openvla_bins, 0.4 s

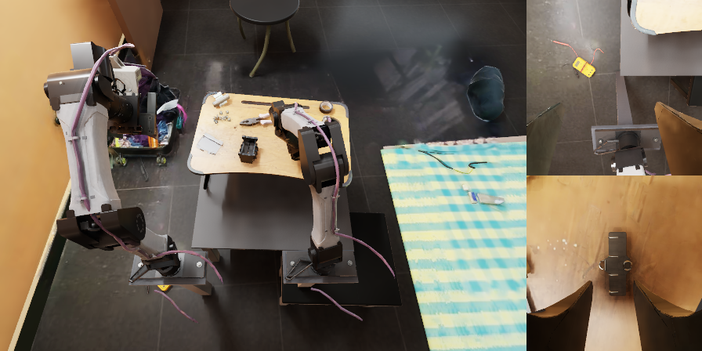R 146 -80 1026, 60 27 76, 16 88 -44, 39. L -321 -109 715, -1 1 100, 100 2 1, 87. Camera 892, 2 -46 -89

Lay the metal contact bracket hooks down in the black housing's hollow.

128 128 128 128 128 128 112 128 128 128 128 128 128 255
